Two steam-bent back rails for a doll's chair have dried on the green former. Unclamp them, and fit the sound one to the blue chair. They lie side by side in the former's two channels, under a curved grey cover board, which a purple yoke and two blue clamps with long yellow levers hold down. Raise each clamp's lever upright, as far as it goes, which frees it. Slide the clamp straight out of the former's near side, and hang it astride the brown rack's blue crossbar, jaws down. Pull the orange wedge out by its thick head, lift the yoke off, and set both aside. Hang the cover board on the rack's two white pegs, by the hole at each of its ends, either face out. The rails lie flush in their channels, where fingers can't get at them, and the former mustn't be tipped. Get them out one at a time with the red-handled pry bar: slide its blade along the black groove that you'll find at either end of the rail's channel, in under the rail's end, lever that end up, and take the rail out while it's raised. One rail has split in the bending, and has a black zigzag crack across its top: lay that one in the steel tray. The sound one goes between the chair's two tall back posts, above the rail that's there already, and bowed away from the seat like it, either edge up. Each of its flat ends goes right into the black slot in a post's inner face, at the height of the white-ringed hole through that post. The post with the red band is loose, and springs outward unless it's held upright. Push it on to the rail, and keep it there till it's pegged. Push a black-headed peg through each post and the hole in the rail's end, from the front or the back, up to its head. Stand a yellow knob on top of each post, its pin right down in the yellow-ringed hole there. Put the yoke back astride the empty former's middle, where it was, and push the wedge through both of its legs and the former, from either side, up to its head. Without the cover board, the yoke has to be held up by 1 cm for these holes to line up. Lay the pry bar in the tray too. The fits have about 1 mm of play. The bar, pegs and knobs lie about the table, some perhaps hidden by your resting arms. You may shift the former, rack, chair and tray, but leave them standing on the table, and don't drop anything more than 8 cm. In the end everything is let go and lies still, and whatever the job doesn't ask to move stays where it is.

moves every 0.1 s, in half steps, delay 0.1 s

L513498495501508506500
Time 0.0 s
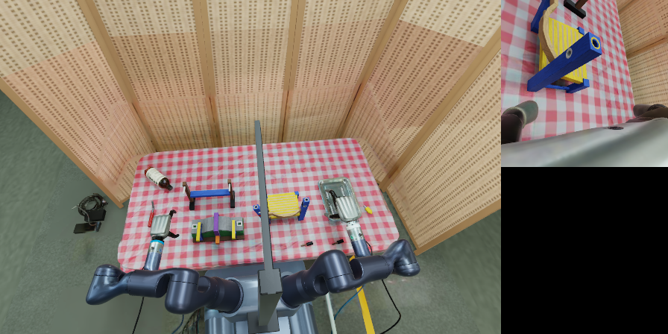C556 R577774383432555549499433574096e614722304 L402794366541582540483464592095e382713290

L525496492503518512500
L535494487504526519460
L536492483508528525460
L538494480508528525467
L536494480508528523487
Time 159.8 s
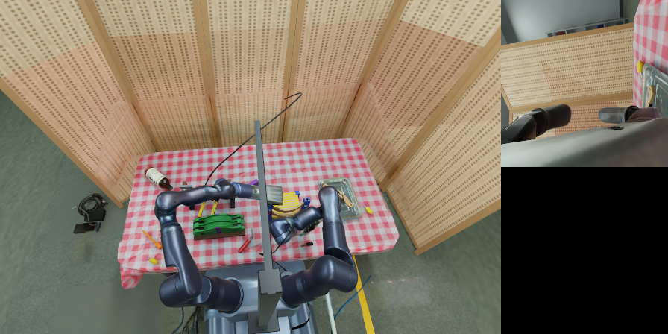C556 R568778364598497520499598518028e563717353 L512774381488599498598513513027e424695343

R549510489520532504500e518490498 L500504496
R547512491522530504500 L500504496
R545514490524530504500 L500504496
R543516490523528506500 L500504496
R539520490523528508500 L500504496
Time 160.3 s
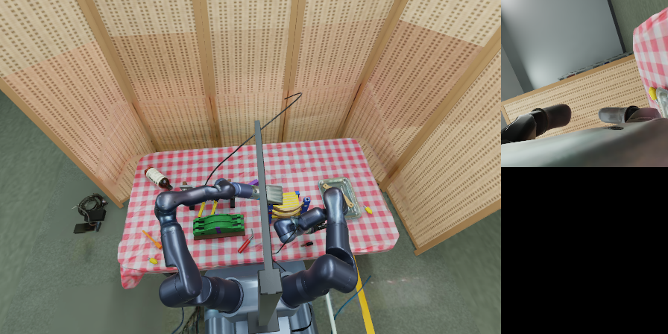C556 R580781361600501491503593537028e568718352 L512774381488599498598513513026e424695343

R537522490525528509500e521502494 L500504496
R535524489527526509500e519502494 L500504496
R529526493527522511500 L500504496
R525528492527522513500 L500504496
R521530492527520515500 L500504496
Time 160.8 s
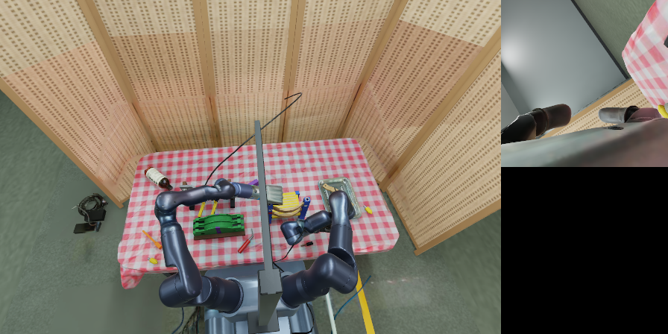C556 R588787358594516469505582557028e575721350 L512774381488599498598513513026e424695343

R519532492526520517500 L500504496
R513532491526518519500 L500504496
R509534491526516521500 L500504496
R505534492526514523500 L500504496
R501534494526512523500 L500504496
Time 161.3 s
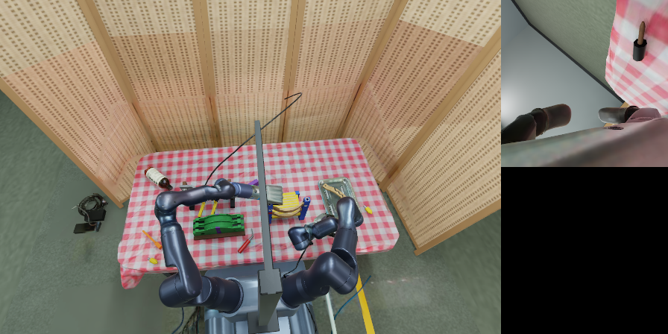C556 R592796355583540460504566575028e582725345 L512774381488599498598513513026e424695343

R496532496526510525500 L500504496
R492532495525510527500 L500504496
R490530497523508528500 L500504496
R488528497523506530500 L500504496
R484526496521506530500 L500504496
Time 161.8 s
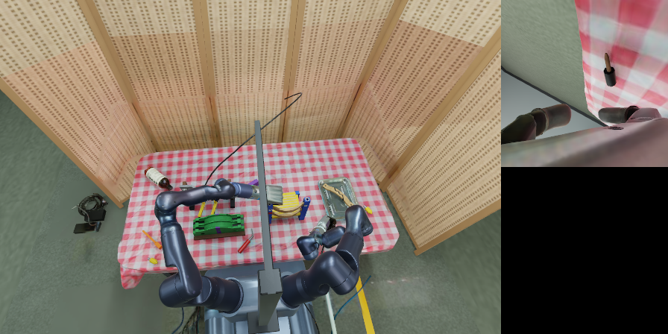C556 R589804354565567465498548588028e590729338 L512774381488599498598513513026e424695343

R482524496519504532500 L500504496
R478522498519504534500 L500504496
R478520498519502534500 L500504496
R476520498517500534500 L500504496
R476518498515500534500 L500504496
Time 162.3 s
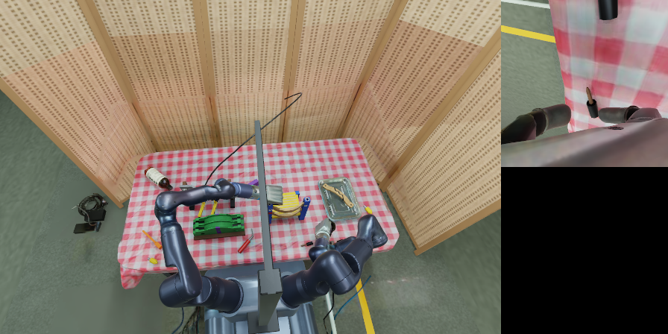C556 R584810353540589477490529595028e600729328 L512774381488599498598513513026e424695343

R472514499513500535500 L500504496
R472512499511498535500 L500504496
R472512497509496535500e540476444 L500504496
R470510497509496535500e538476441 L500504496
R470508497508496537500 L500504496
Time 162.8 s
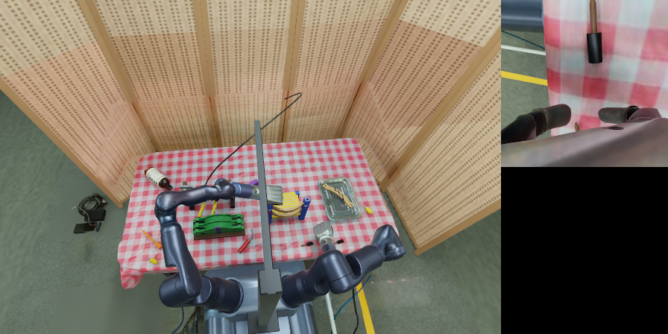C556 R576814353508599487482514597028e609724317 L512774381488599498598513513026e424695343

R472506497507494535500 L500504496
R484504494502494518500 L500504496
R486502497503494514500 L500504496
R482500498502496518500 L500504496
R488502497500496516500 L500504496
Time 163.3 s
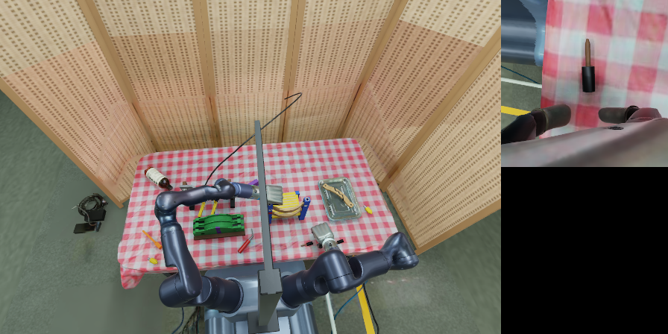C556 R569815353483598491477505597028e614720309 L512774381488599498598513513026e424695343

R486502499501496514500 L500504496
R494502497501496508500 L500504496
R492500497501496508500 L500504496
R490500497501498512500 L500504496
R488500499501496514500 L500504496
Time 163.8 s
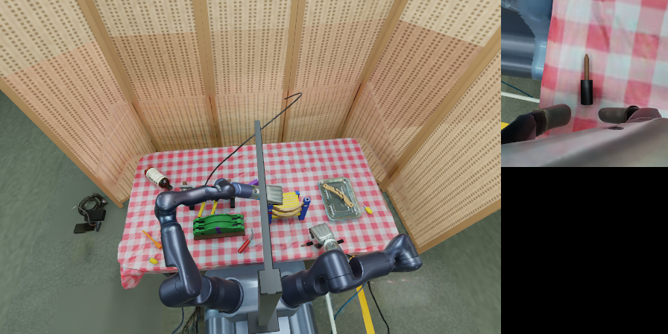C556 R566816353471595491475501597028e615718307 L512774381488599498598513513026e424695343

R494500497499496506500 L500504496
L500504496
L500504496
L500504496
L500504496
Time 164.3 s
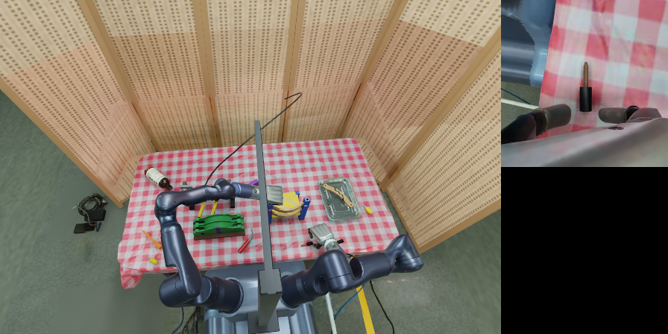C556 R565816352467594491473500596028e615718307 L512774381488599498598513513026e424695343

L500504496
L500504496
L500504496
L500504496
L500504496
L500504496
L500504496
L500504496
L500504496
R494516499 L500504496
R488528499 L500504496
R488526499 L500504496
R490520499 L500504496
R492520499 L500504496
R492518497 L500504496
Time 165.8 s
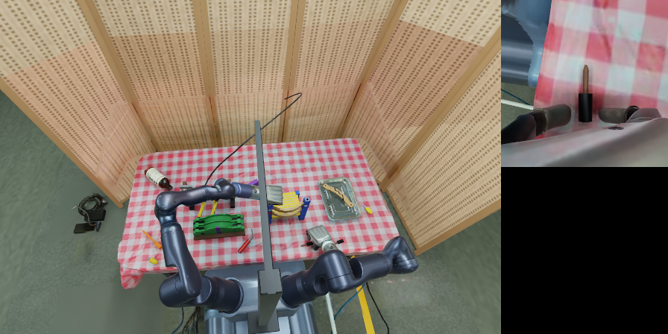C556 R563821352468594490473500596028e613723307 L512774381488599498598513513026e424695343

R496514498 L500504496
R498506500502502502469 L500504496
R498502500502502502469 L500504496
R500500500500500500490 L500504496
R500500500500500500490 L500504496
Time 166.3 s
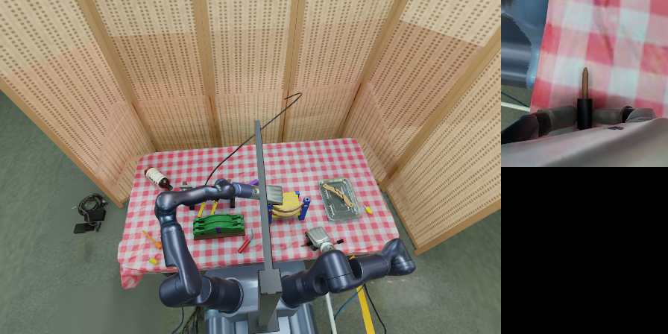C556 R562823352467594491473500596013e613725306 L512774381488599498598513513026e424695343

R500500502500500500490 L500504496
R500490502 L500504496
R500480500 L500504496
R500484502 L500504496
R502494502 L500504496
L500504496
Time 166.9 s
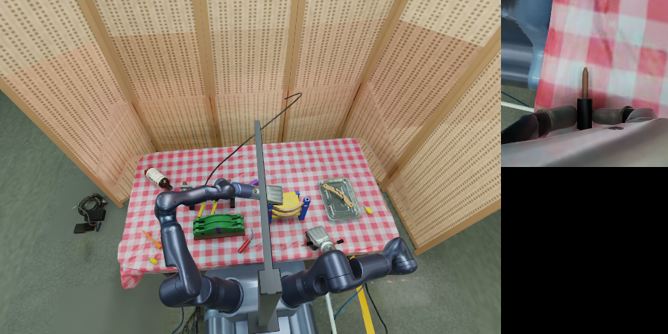C556 R562821352467594491473500596013e613723307 L512774381488599498598513513026e424695343

L500504496
L500504496
L500504496
L500504496
L500504496
L500504496
L500504496
L500504496
L500504496
L500504496
R496496502490506499490 L500504496
R490492501482512500490 L500504496
R484488500474520501490 L500504496
R486488499470524501490 L500504496
R486486501472528503490 L500504496
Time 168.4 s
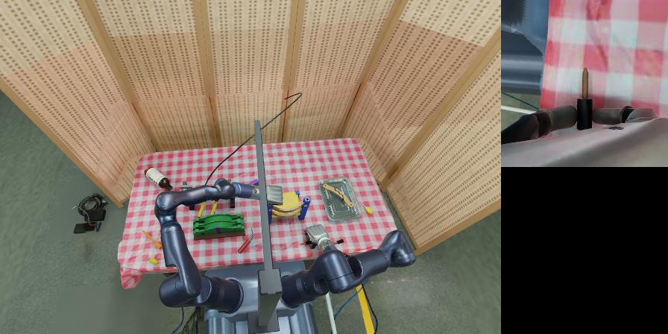C556 R560819352466592481483514598013e612720313 L512774381488599498598513513026e424695343

R488488501472528503490 L500504496
R486488501473528505490 L500504496
R486484503475528506490 L500504496
R488484501475530506490 L500504496
R488484501475532508490 L500504496
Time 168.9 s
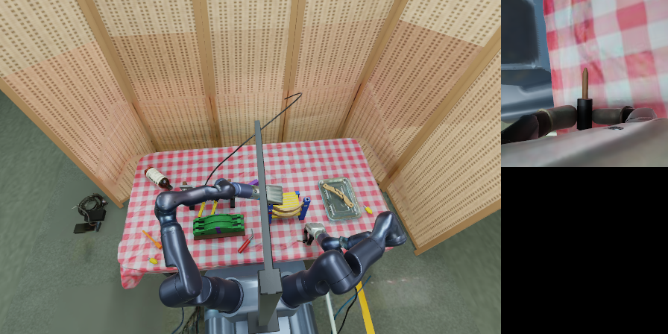C556 R556815352456585470506536593013e607714326 L512774381488599498598513513026e424695343

R488484501477532510490e488474521 L500504496
R488484503479532510490e493476513 L500504496
R489484505481532510490 L500504496
R489482505483532510490 L500504496
R491482505483534512490 L500504496
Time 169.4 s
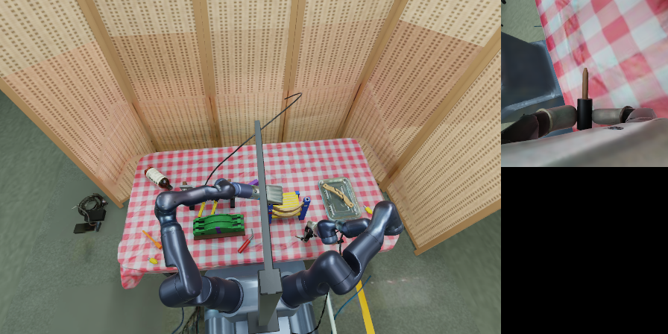C556 R553811353441574469527554580013e604706332 L512774381488599498598513513026e424695343

R493482507482534514490 L500504496
R495480510484534515490 L500504496
R493478509486532517490 L500504496
R495478512486532519490 L500504496
R497478512486534519490 L500504496
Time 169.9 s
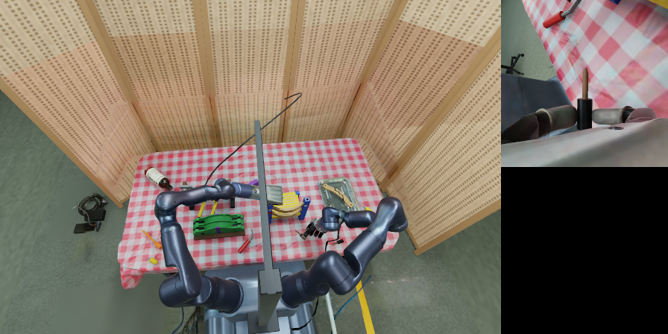C556 R551806355424562479539569561013e604698331 L512774381488599498598513513026e424695343

R499478514486534519490e514488477 L500504496
R499478514486532521490e517492476 L500504496
R502476516486532523490 L500504496
R502474516486532523490 L500504496
R502474520485532525490 L500504496
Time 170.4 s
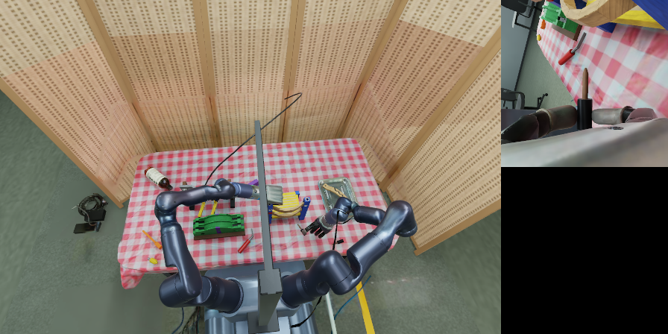C556 R552800358411546494540582541013e607695326 L512774381488599498598513513026e424695343

R504474520483530526490 L500504496
R506470523483530528490 L500504496
R506470521483528528490 L500504496
R506470519481524530490 L500504496
R508468519481522530490 L500504496
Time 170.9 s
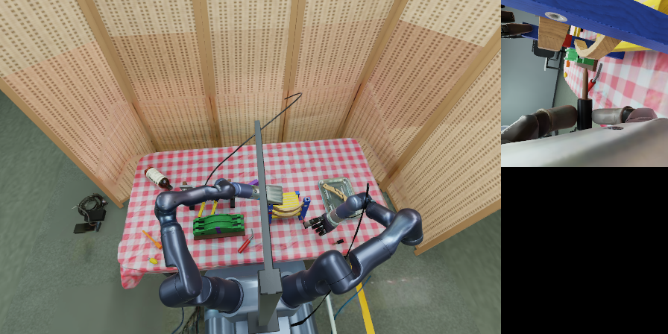C556 R553792364404525510527594521013e611697321 L512774381487599498598513513026e424695343

R506466521479520532490 L500504496
R508464519479516532490 L500504496
R507468515481512528490 L500504496
R503472512483508524490 L500504496
R499484506490504515490 L500504496
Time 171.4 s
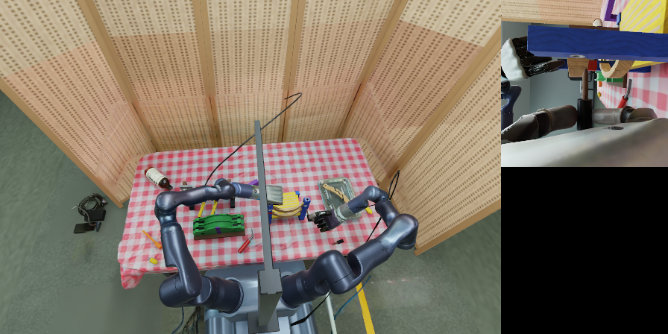C556 R557784369402503521504600504013e611706321 L512774381487599498598513513026e424695343

R496494502497502506490 L500504496
L500504496
L500504496
L500504496
L500504496
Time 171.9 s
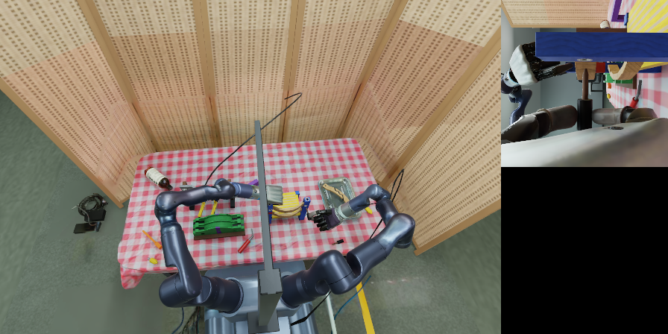C556 R556782370402499522499600501013e610709323 L512774381487599498598513513026e424695343

L500504496
L500504496
L500504496
L500504496
L500504496
L500504496
L500504496
R498500504 L500504496
R497500508 L500504496
R495500510 L500504496
R495500510 L500504496
R495500512 L500504496
R495500512 L500504496
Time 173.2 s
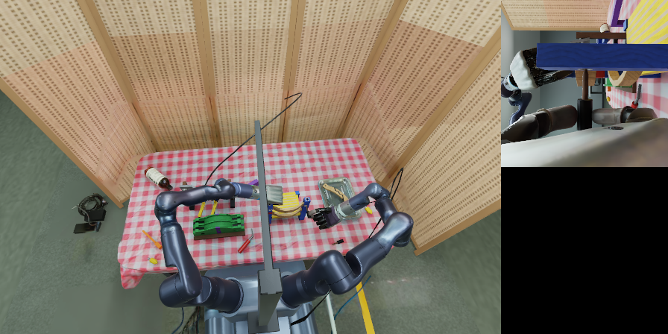C556 R556782372403499523500600501013e609709324 L512774381487599498598513513026e424695343

R497500506 L500504496
L500504496
L500504496
L500504496
L500504496
L500504496
L500504496
L500504496
L500504496
L500504496
L500504496
L500504496
L500504496
R499500512 L500504496
R498500520 L500504496
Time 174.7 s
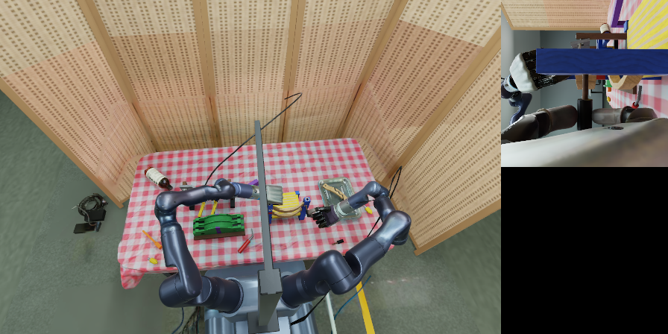C556 R556782373402499522499600501013e608710326 L512774381487599498598513513027e424695343

R498500524 L500504496
R499500512 L500504496
R499500510 L500504496
R499500512 L500504496
R498500516 L500504496
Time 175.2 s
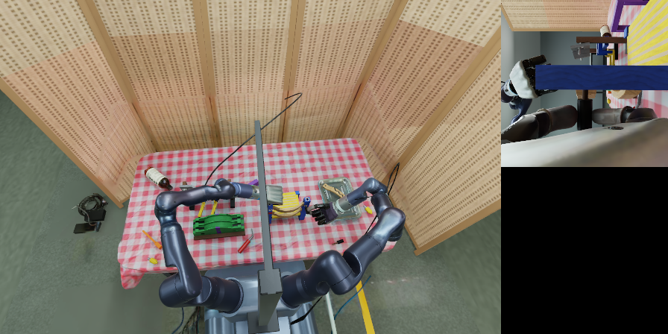C556 R555782377402499522499600501013e605711329 L512774381488599498598513513026e424695343

R498500516 L500504496
R499500514 L500504496
R499500506 L500504496
R500500504 L500504496
R500500504 L500502496
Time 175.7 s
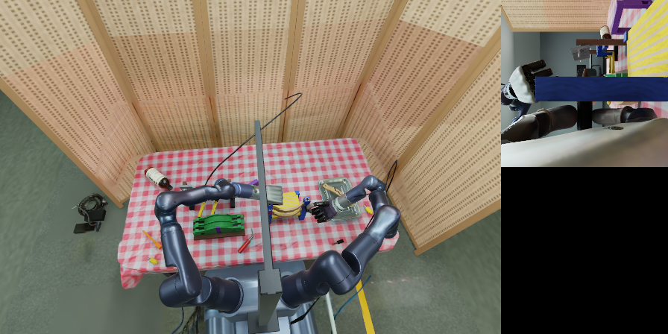C556 R555782379402499521499600501013e603712332 L512774381488599498598513513026e424695343

R500500504 L500502496
R500500504 L500504496
R500500504 L500504496
R502500504 L500502496
R502500504 L500502496
R500500504 L500504496
R500500504 L500504496
R500500504 L500502496
L500502496
L500504496
R502500504502500500520 L500504496
R502500504502500500520 L500502496
R500500504500502500514 L500502496
R497498494498500500505 L500504496
R498498496 L500504496
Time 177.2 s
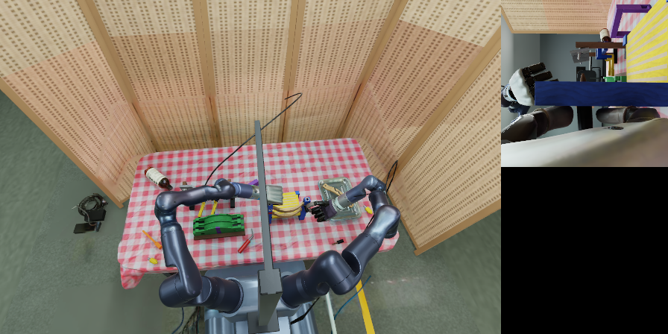C556 R555782380403499522500600501023e603712332 L512774381487599498598513513027e424695343

R504500498 L500502496
L500502496
R527500493502500500500 L500504496
R553500489 L500504496
R560504498515504493500 L500502496
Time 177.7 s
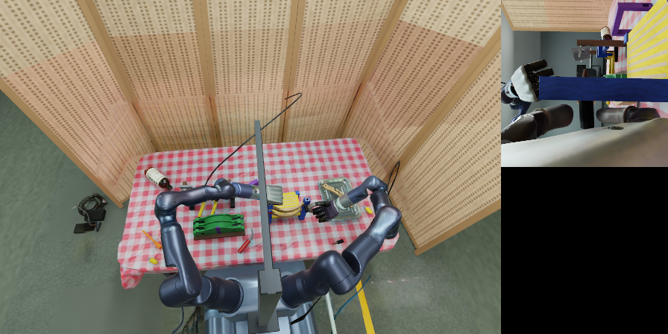C556 R559782379402499522500600503023e605712330 L512774381487599498598513513027e424695343

R548504505529504489500 L500502496
R548506507536504483513 L500504496
R546510503536504481513 L500504496
R537512496536500480509 L500502496
R537514492534498477500 L500502496
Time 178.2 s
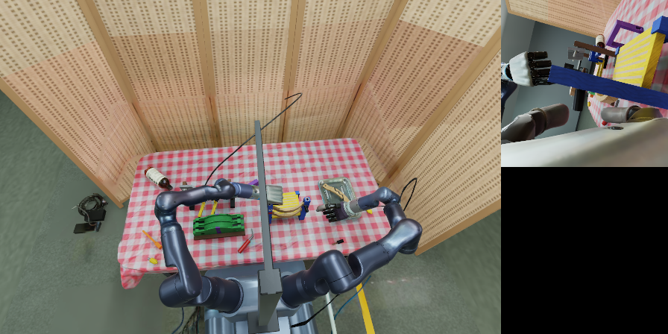C556 R569784379403504523511595528033e613707316 L512774381487599498598513513027e424695343

R533516487533496475500 L500504496
R530520483533494475500 L500504496
R526522479531492475500 L500502496
R528522477529492473500 L500502496
R527526473527490473500 L500504496
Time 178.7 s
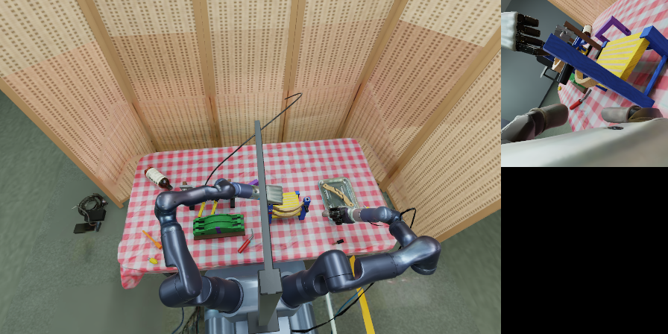C556 R575789374404519520527579555034e617702301 L512774381487599498598513513027e424695343

R525528472527488473500 L500504496
R523528470525486472500 L500502496
R525528470525484470500 L500502496
R525530470525480470500 L500504496
R521530468525476468500e496600381 L500504496
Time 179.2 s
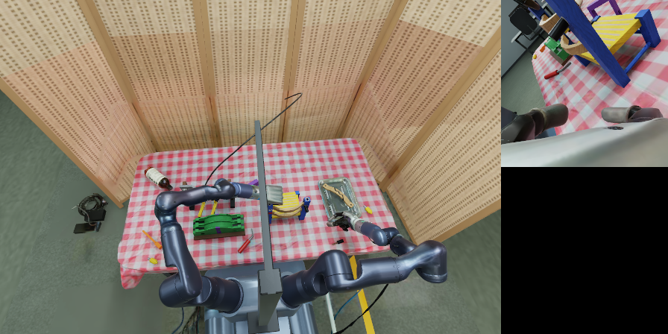C556 R581796367408537515535558574034e617698293 L512774381487599499598513513027e424695343

R535536467525484466500e485592386 L500502496
R540538466523486470500 L500502496
R533534473523480470500 L500504496
R534532477523482474500 L500504496
R536534478522482476500 L500502496
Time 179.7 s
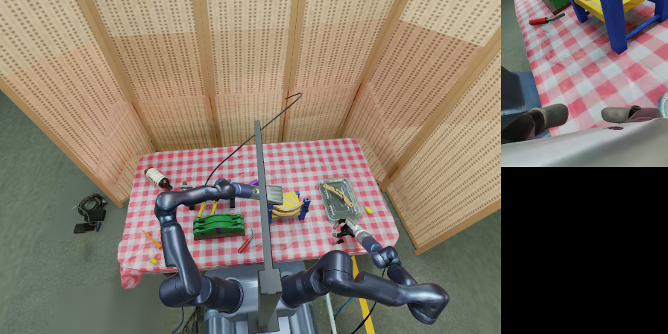C556 R590805360419559510533531589034e614715272 L512774381487599499598513513027e424695343

R536534478522480476500 L500502496
R520518486514488485500 L500504496
R515514491511490489500 L500504496
R521516494513488487500 L500502496
R523518490511490489500 L500502496
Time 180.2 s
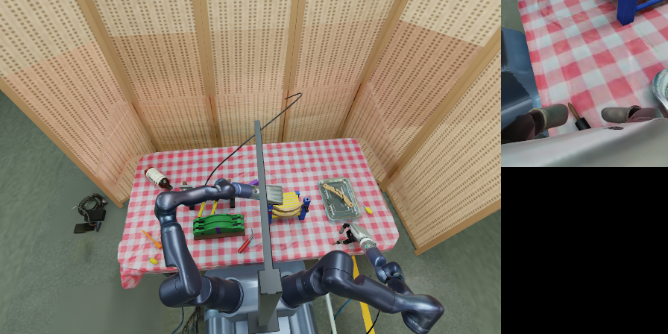C556 R598812356430570509525512596034e611721266 L512774381487599499598513513027e424695343

R515512493511492491500 L500504496
R506506497506494497500 L500504496
R504504496504496498500e503500506 L500502496
R508504499505494494500 L500502496
R508504499504496496500 L500504496
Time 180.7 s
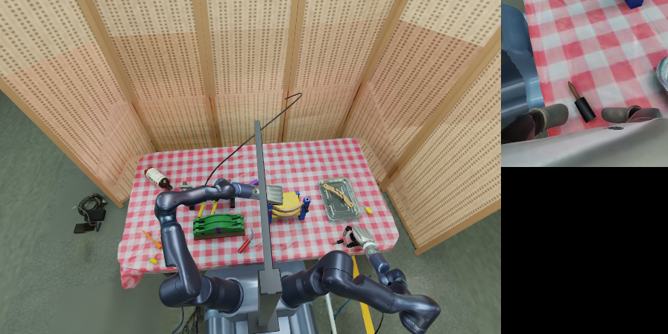C556 R602815354434575510519504598034e610723266 L512774381487599499598513513027e424695343

R506506501504496496500 L500504496
R506506499506494497500 L500502496
R508506499506494497500 L500502496
L500504496
R496500502 L500504496
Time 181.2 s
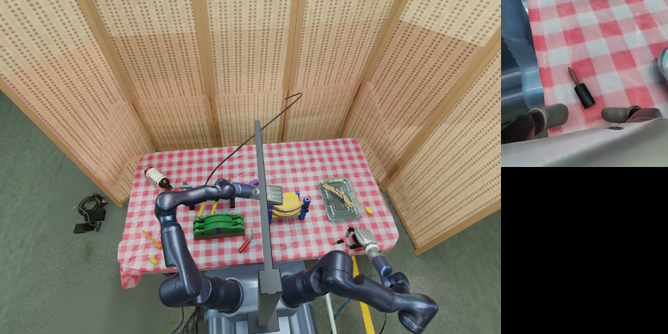C556 R606817353437577511516500599034e610725267 L512774381487599499598513513027e424695343

R494498501 L500502496
R496500502 L500502496
R496500502 L500504496
L500504496
L500502496
L500502496
L500504496
L500504496
L500502496
L500502496
L500504496
L500504496
R488512501 L500502496
R480522502 L500502496
R482520502 L500502496
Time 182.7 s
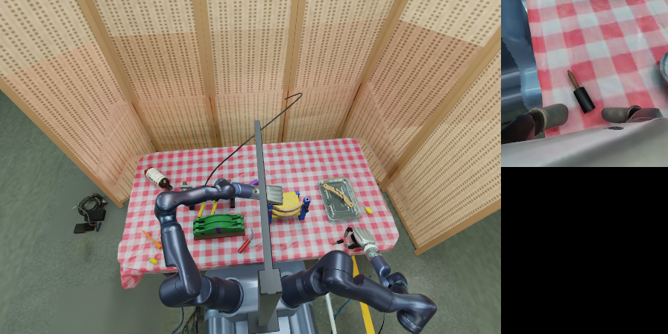C556 R603818354436576510515499599034e609726267 L512774381487599499598513513027e424695343

R490518503 L500504496
R492516503 L500504496
R492514503 L500502496
R494510501 L500502496
R500506500500500498463 L500502496
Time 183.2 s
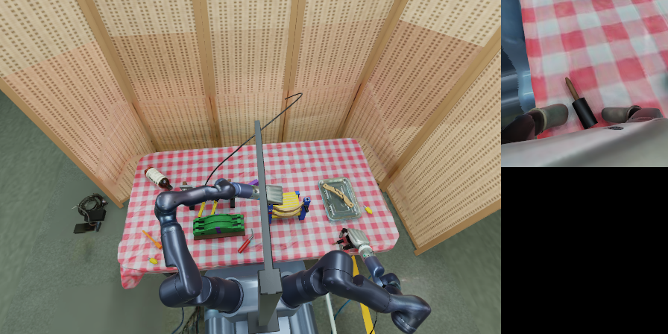C556 R599822354436576510515499599034e607731267 L512774381487599499598513513027e424695343

R504502500500500498463 L500504496
R506502499498502500489 L500504496
R504502498498502500490 L500502496
R502500500500500500490 L500502496
R504498500500500500490 L500504496
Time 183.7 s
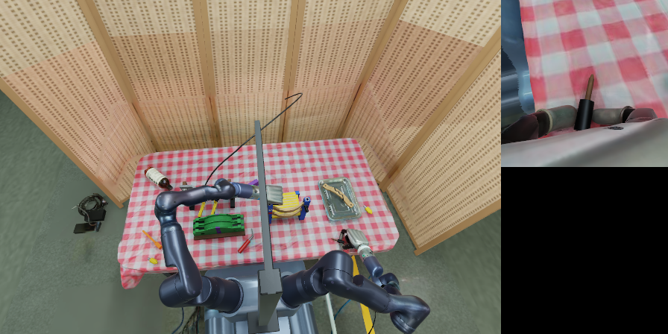C556 R599823354436576510515500599014e607731267 L512774381487599499598513513027e424695343

R504490500 L500504496
R500480500 L500502496
R502486500 L500502496
R504496498 L500502496
R504500498 L500502496
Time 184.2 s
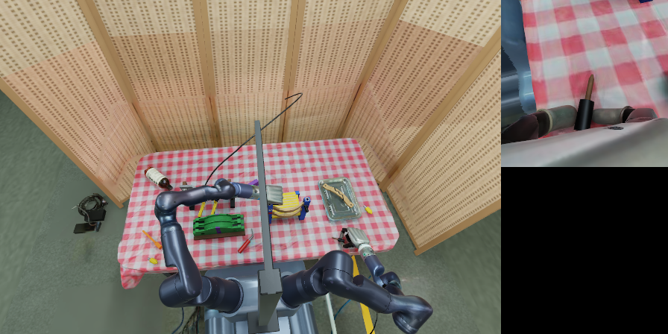C556 R599820355436577510515500599014e608729267 L512774381487599499598513513027e424695343

L500504496
L500504496
L500502496
L500502496
L500504496
L500504496
L500502496
L500502496
L500504496
L500502496
R481496504493502507490 L500502496
R461490508484502517490 L500504496
R442484512478502524490 L500504496
R439484510475502526490 L500502496
R433484505475504528490 L500502496
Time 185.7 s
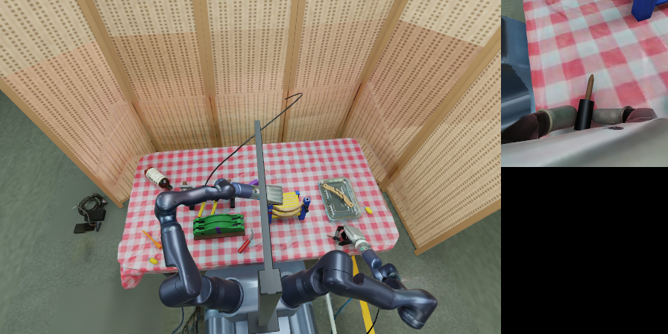C556 R591818356427568504517514598014e612724271 L512774381487599499598513513027e424695343

R433482503475506528490 L500504496
R432482501473508525490 L500504496
R432482501475508526490 L500502496
R432482497475510528490 L500502496
R434482495475510528490 L500504496
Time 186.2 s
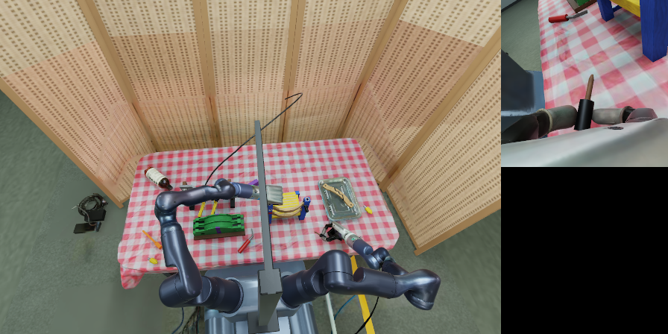C556 R574812357412547497518539590014e616717282 L512774381487599499598513513027e424695343

R434482495475512526490 L500504496
R434480495477512526490 L500502496
R434480493477514526490 L500502496
R436480494477514526490 L500502496
R436480494477514528490 L500504496
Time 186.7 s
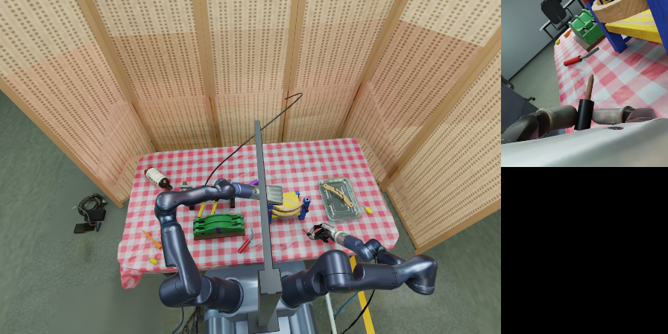C556 R558807356403524502516561577014e617714291 L512774381487599499598513513027e424695343

R436480496477514528490 L500504496
R438478496477514528490 L500502496
R440478496477516528490 L500502496
R444478496479516526490e496512516 L500504496
R442480496479516526490e496514516 L500504496
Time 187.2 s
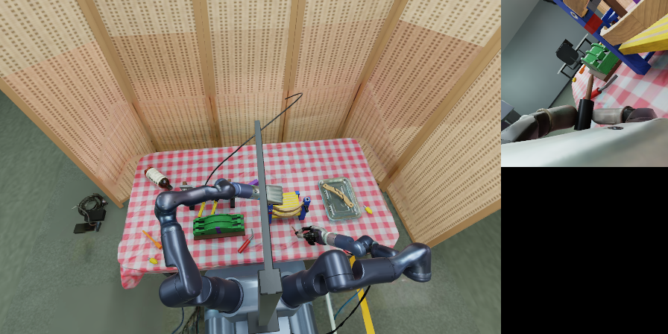C556 R543802355401501514509579561014e617713300 L512774381487599499598513513027e424695343

R444478498477516528490 L500502496
R446478497481512528490 L500502496
R451476505479514528490e495550469 L500502496
R453476505479514528490e496574435 L500504496
R452478499485506527490e497594409 L500504496
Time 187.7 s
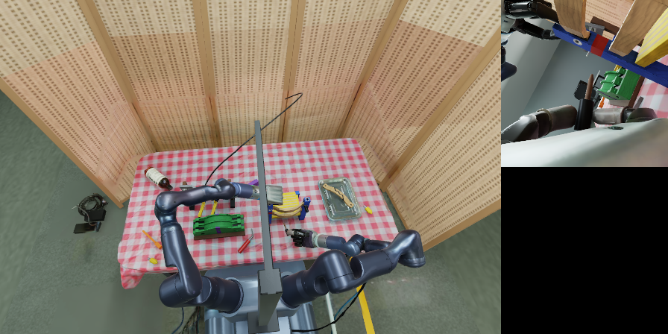C556 R531796357408481534497591542014e615713309 L512774381487599499598513513027e424695343

R446476501483508530490e494606401 L500502496
R445472503478510536490e488616394 L500502496
R445470503478508536490e483622390 L500502496
R453472503483504532490e480626381 L500504496
R468474517479510532490e477634369 L500504496
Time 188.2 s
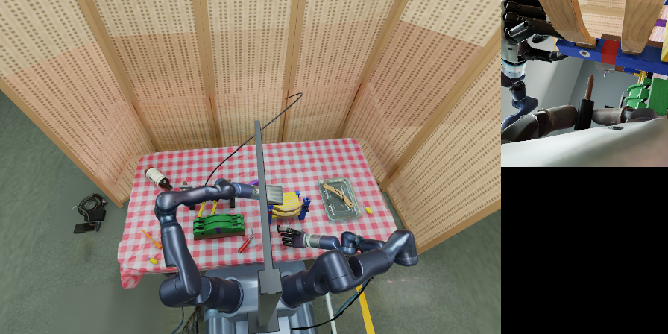C556 R521790359419465548476593528014e613718312 L512774381487599499598513513027e424695343

R472472521479510532490e472646357 L500502496
R474470521481508532490e470658340 L500502496
R480474520483506528490e471666324 L500502496
R484476519485504525490e475674307 L500502496
R491484511492500515490e487674286 L500504496
